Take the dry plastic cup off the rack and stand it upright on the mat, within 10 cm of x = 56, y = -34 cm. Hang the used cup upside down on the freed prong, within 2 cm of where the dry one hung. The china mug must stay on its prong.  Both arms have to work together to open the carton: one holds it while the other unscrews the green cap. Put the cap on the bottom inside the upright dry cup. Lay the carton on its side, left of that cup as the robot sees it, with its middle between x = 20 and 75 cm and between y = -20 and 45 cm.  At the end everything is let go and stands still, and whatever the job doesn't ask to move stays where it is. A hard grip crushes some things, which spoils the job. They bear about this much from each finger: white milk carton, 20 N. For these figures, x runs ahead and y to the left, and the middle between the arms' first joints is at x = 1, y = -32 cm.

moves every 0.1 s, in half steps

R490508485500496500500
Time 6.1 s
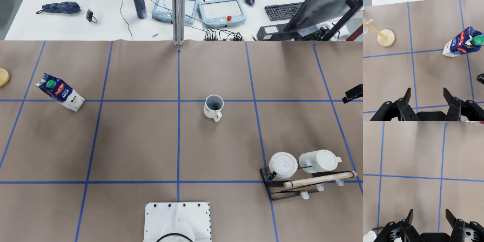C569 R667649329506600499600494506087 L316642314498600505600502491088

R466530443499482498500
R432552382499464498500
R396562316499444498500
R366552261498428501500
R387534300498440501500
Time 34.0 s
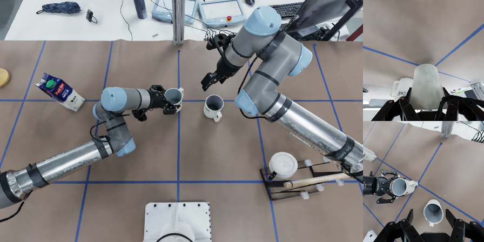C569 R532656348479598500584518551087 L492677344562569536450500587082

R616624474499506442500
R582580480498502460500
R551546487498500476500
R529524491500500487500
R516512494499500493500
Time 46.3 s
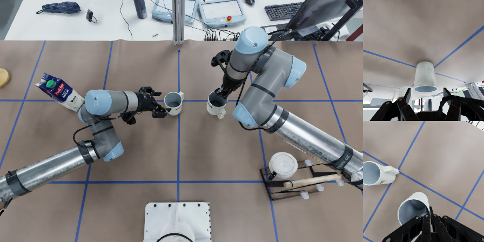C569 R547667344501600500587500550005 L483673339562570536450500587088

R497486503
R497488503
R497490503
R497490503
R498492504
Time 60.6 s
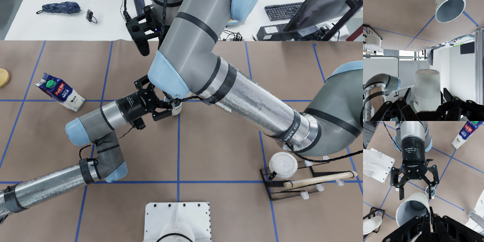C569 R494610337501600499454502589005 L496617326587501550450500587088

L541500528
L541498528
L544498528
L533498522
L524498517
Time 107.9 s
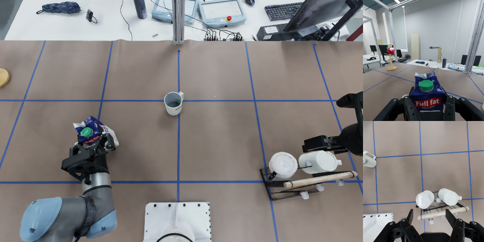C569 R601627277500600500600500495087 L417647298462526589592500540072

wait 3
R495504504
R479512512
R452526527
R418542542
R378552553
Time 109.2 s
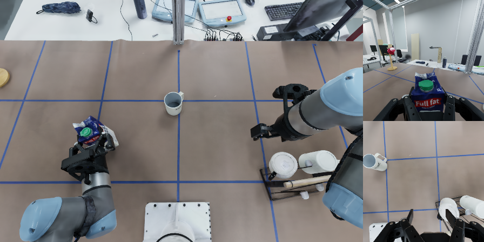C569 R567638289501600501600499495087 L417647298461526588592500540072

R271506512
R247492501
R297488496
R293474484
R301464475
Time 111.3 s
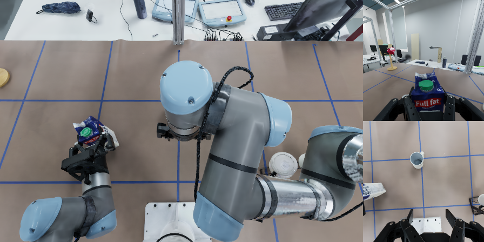C569 R499632287501600500600499495087 L417647298461526588592500540072

R304530539
R283528538
R268524535
R261518531
R259510525
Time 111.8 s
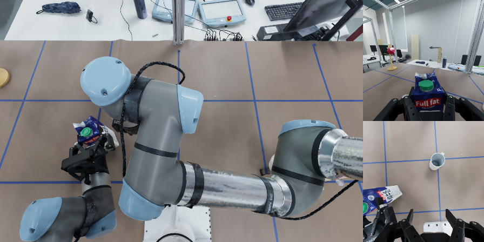C569 R466637293501600500600499495087 L417647298461526588592500540072

R265502517503498500500
R277494509
R294488504
R314482497
R339478493
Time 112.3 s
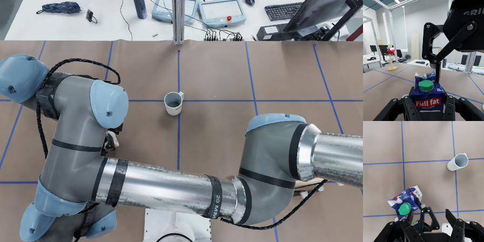C569 R433636294501600501600499496087 L417647298461526588592500540072

R366478491
R394480491
R424484493
R452488495
R473492499
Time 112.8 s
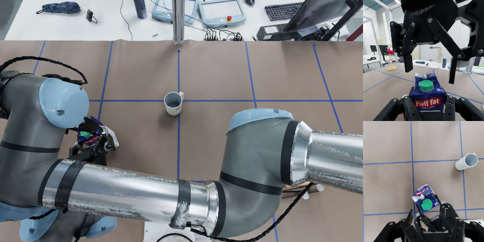C569 R419634293501600502600499496087 L417647298461526588592500540072

R486496499
R493498501
hold
hold
hold
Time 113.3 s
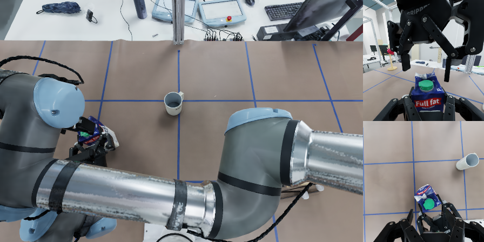C569 R417633293501600502600499496087 L417647298461526588592500540072

hold
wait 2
R504506505496500498460
R505514509493498498460
R505522509493498498460
R503528510493500498490
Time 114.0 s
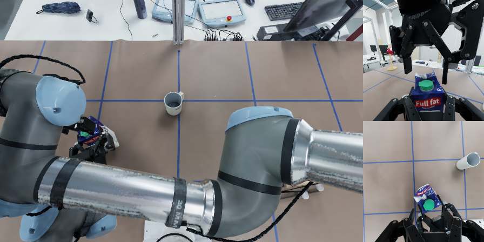C569 R417635293502600500600498496072 L417647298461526588592500540072

R502530506496500498464
R501532504497500500480
R503524503500500500495
R503518503
R504514502
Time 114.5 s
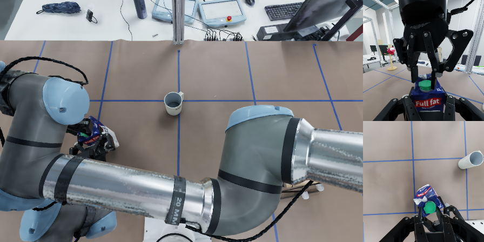C569 R417638294502600498600498497044 L417647298461526588592500540072

R506514501
R504510499
R504508499
R503506500499500498478
R503504500499500498478
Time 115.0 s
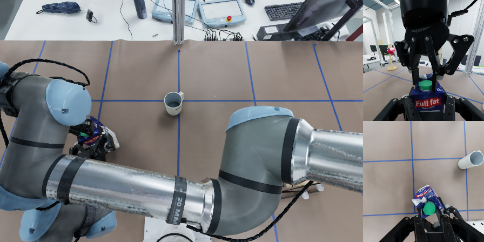C569 R418639294502600499600498497043 L417647298461526588592500540072

R500502500500500500478
hold
R500498500500500500485
R500498500500500500487
R500498500500500500487
R500498500500500500487
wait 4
R500500500498482501490
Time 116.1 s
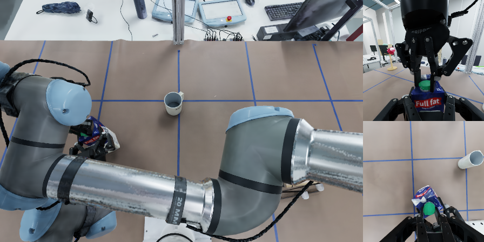C569 R418639294502600498600498497034 L417647298462526589592500540072

R500500500498466501490
R501500502498450501490
R501500502498440501490
R503500503498434501490
R503500503498432501490
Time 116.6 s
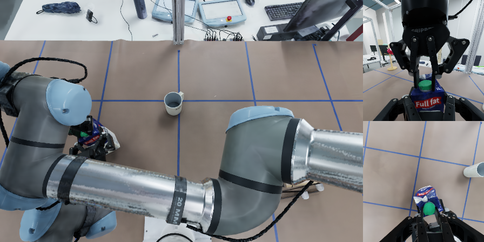C569 R418639293502600498598498522034 L417647298461526588592500540072

R503500503498430501490
R504502505498430501490
R504502505498430501490
R504502505500430503490
R504500505500430503490
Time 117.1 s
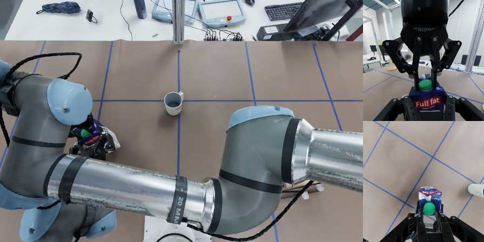C569 R418639294502600498583499555034 L417647298461526588592500540072

R504500505500430503490
R502500506498430501490
R502500506498430501490
R501500504498430501490
R501500504498430501490
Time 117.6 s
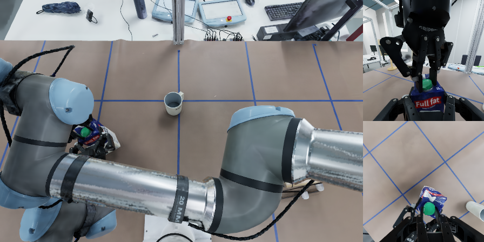C569 R419639294502600498558501582034 L417647298461526588592500540072

R501496504498430501490
R501494504498430501490
R499490506498430501490
R499488506498430501490
R499480506500434503490
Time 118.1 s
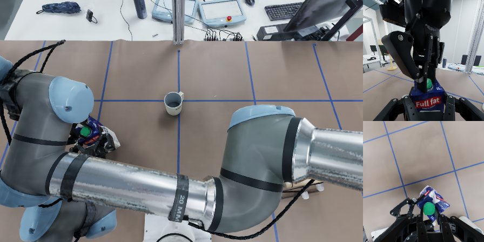C569 R419639294502600498528502596034 L417647298461526588592500540072

R499476506500440503490
R499468506501456502490
R498460504500472500490
R498464504500484500490
R505464509500492500490
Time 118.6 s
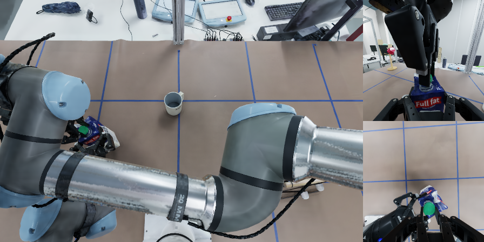C569 R419634295502600498503502600034 L417647298462526589592500540072

R513464513
R520464518
R520470518
R524474519
R528478521
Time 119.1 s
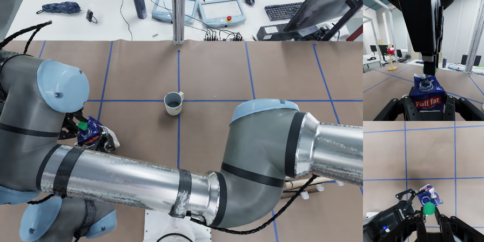C569 R421629296502600498501502600034 L417647298461526588592500540072

R531476521
R526480520
R526478520
R528478521
R531474521
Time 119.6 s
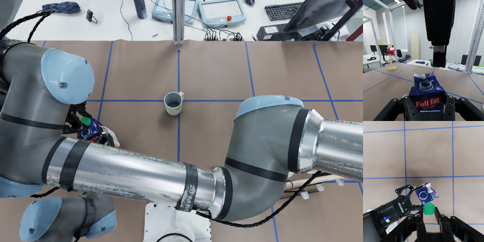C569 R425625299502600498501502600034 L417647298461526588592500540072

R526480520
R520486515
R513492510
R508496506
R504500505
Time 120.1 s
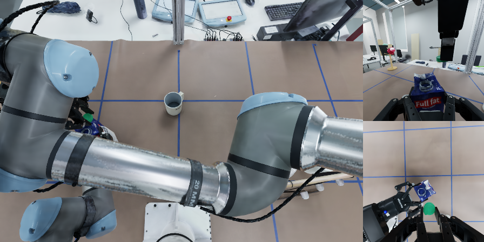C569 R428623301502600498501502600034 L417647298461526588592500540072

R503502503
hold
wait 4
R511514514500504500490
R548554549500510500490
R603606597503520500490
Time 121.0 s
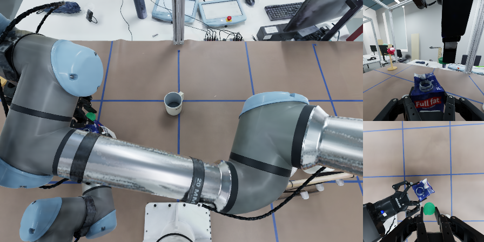C569 R430626303502600498503502600034 L417647298461526588592500540072

R669656649503530500490
R651634630503526500490
R698656653501534502490
R652612613501526502490
R698626630503530503490
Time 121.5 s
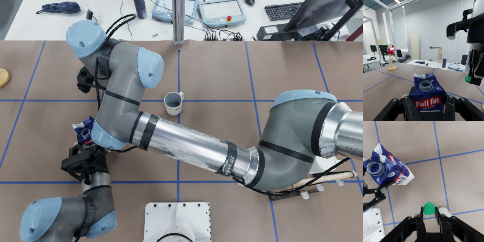C569 R454647323502600499518501598034 L417647298461526588592500540072

R652592597501524502490
R690602608503526503490
R697596605501528502490
R679580589501524502490
R633556564501518502490
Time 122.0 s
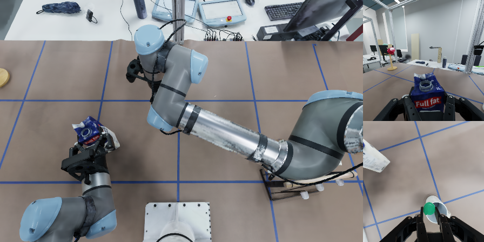C569 R481662339501600500531500595034 L417647298461526588592500540072

R583532538501512502490
R544516518501506502490
R520506509
R508502504
R504500502
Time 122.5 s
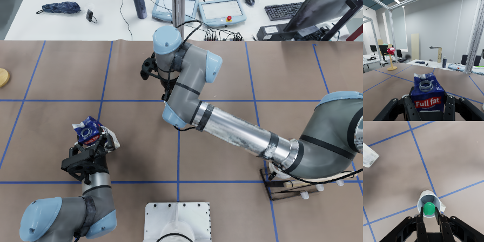C569 R489665343500600500534500594034 L417647298461526588592500540072

hold
hold
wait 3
R500502500 L497512505496500498500
R500506500 L493522511491500495500
R500508500 L489530515488500492500
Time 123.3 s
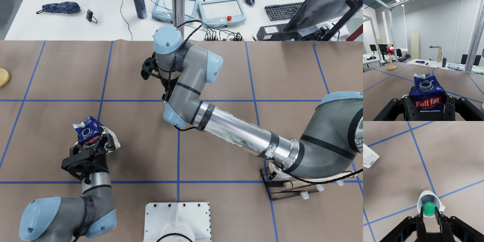C569 R489665343500600500534500594034 L417648298462528588592500540072

R500512500 L485534520484500490500
R500514500 L482536522483500488500
R500516500 L484532521483500488500
R500518500 L480528526481500490500
R502518499 L479526531480500488500
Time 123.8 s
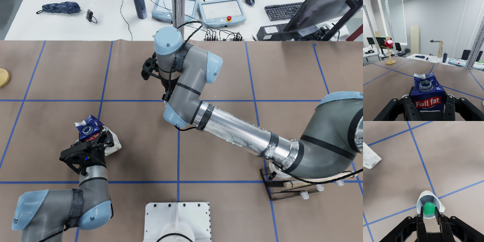C569 R489667343500600500535500594034 L415652301463537586592498540072

R502518499 L480522529481502490500
R502518499 L477518532483502488500
R500518497 L475514533481502487500
R500518497 L475510533483500488500
R500518497 L475510536481500487500
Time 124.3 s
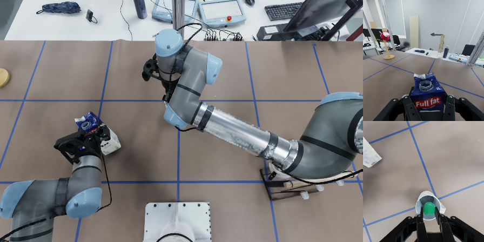C569 R489669344500600500535500594034 L411655306467548581592496540072

R500518497 L474508537481500487500
R500518497 L475508536481500487500
R500518497 L474508537481500487500
R500518497 L474510537481500487500
R500518497 L474510534481500487500
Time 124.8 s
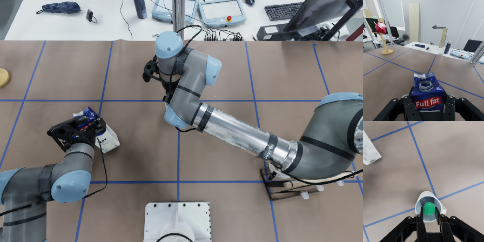C569 R489671344500600500535500594034 L408657311470558576591494541072

R500518497 L474512534479500487500
R500518497 L474512534477500485500
R499518496 L474512534477500485500
R499518496 L475514536476500483500
R499518496 L475516536475500482500
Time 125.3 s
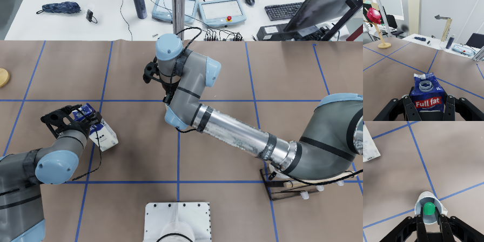C569 R489673344500600500535500594034 L404658317475568569590491542072

R502518496 L475516533476500483500
R502518496 L475518533475502482500
R502518496 L475520533475502482500
R500518497 L477520532476502483500
R500518497 L477522532476500483500
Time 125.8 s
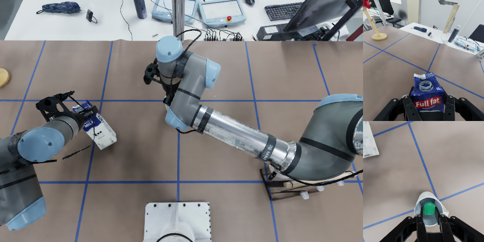C569 R490674344500600500535500594034 L400661322482579559590489543072

R500518497 L477522532476500483500
R499518496 L479522531476500483500
R499518496 L481524531475500482500
R499518496 L481526531475500482500
R500518497 L483526530478500482500
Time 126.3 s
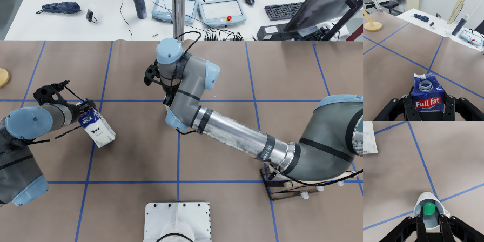C569 R489676344500600500535500594034 L397665326489587548589487545072

R500518497 L482526528476500481500
R500518497 L482528528475500482500
R500518497 L483528527476500483500
R499518496 L483530527475500482500
R499518496 L485532526475500482500
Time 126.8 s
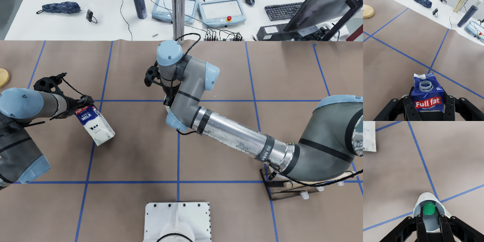C569 R490678344500600500535500594034 L394670330497593537587484547072

R499518496 L486530524478500482500
R499516496 L486532524476500483500
R500516497 L485534523475500482500
R500514497 L487532521476502483500
R500514497 L487534521475502482500
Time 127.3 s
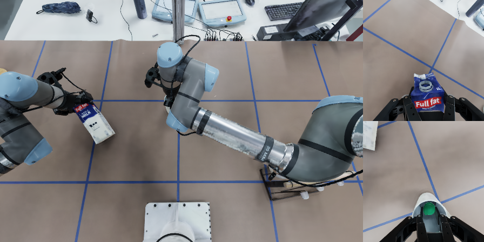C569 R490680344500600500535500594034 L392675333506597524586483549072

R500512497 L488536520475500482500
R499512496 L488536520478500482500
R499510496 L490536519478500482500
R499510496 L488538517476500481500
R499508496 L490536516476500483500
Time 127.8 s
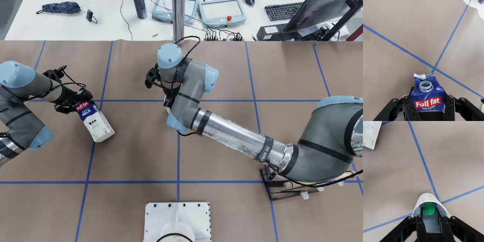C569 R490681344500600500535500594034 L390681336515598512584481551072

R499508496 L491538515475500482500
R499508496 L491540515475500482500
R500508497 L493538514476500483500
R500506497 L495528509481500487500
R500504497 L498518507488500492500
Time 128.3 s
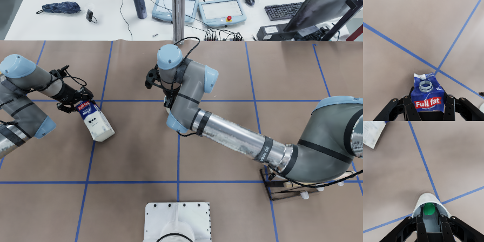C569 R489682343500600500534500594034 L389687338523597500582481554072

R500502497499500498514 L498508504493500495516
R502502499500500500505 L500504503497500497516
R502502499500500500505 L500500503499502498516
R500500500500500500505 L501500502500502497516
R500500500500500500505
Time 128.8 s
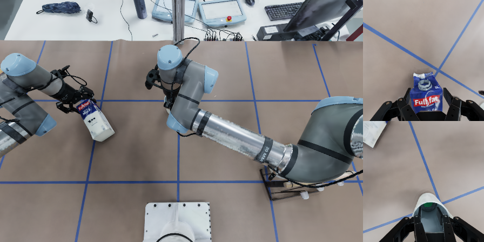C569 R490682343500600500535500594042 L388687338525597498582481554088

R500500500500500500495
hold
hold
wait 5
R500488500 L497488500
R500476500 L494478499
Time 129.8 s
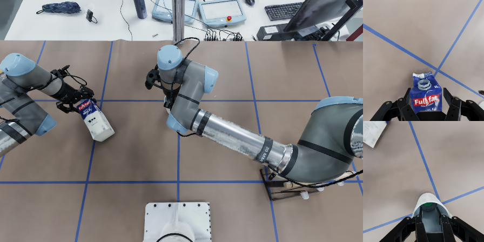C569 R490682343500600500535500594039 L389687338525597498582480553088

R500466500 L490468500
R501458502 L488462502
R503452503 L487458500
R503452503 L487458500
R503452503 L487458500
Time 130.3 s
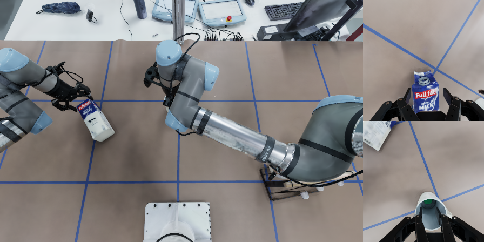C569 R489677343500600500534500594039 L387681339525597498582480553088

R501450504 L487456500
R501448504 L487456500
R501450504 L487458500
R498448504 L487458500
R498446504 L487456500
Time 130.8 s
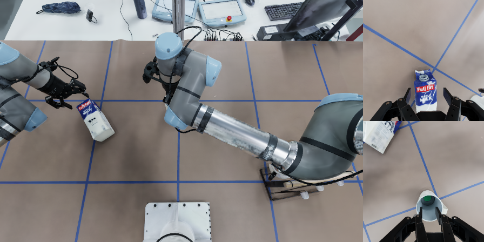C569 R490670343500600500535500594039 L386675339525597498582480553088

R498446504 L487456500
R498448504 L488458502
R498456504500500500540 L492468499
R498464504500500500540 L494480499
R498472504500500500540 L497488500
